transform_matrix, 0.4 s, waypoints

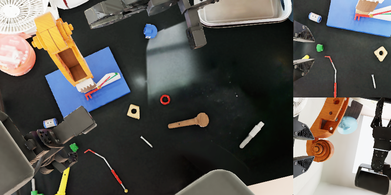R 471 -27 334, 10 99 1, -20 1 98, 34. L 298 167 106, 2 -10 -100, -99 -16 0, 38. Camera 190 1 928, 16 -8 -98, -46 -89 0
right matrix: -0.975 -0.199 0.101 0.471 0.100 0.012 0.995 -0.027 -0.199 0.980 0.008 0.334; gripper: 0.034
left matrix: 0.158 -0.987 0.017 0.298 -0.983 -0.159 -0.096 0.167 0.098 -0.002 -0.995 0.106; gripper: 0.038

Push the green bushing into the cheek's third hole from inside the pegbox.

right matrix: -0.975 -0.199 0.100 0.471 0.100 0.011 0.995 -0.027 -0.199 0.980 0.009 0.334; gripper: 0.035
left matrix: 0.159 -0.987 -0.005 0.300 -0.987 -0.158 -0.005 0.185 0.004 0.006 -1.000 0.077; gripper: 0.039
